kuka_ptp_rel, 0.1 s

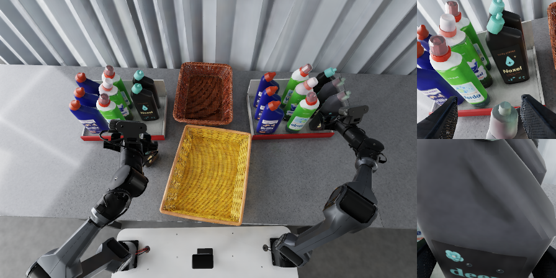R joints -40 112 -82 78 46 -100, 484 -500 141, 90 19 -39, 19 -98 -3, 75. L joints -39 74 -73 53 62 -44, 337 218 285, 85 26 -47, 9 -93 -35, 56. Camera -4 -8 926, 44 -1 -90, -2 -100 1

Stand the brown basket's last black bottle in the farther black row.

R: PTP_REL {A1 -0.05, A2 0.49, A3 0.31, A4 -0.31, A5 -0.12, A6 -0.37}
R: GRIP(34.4)
L: GRIP(55.5)
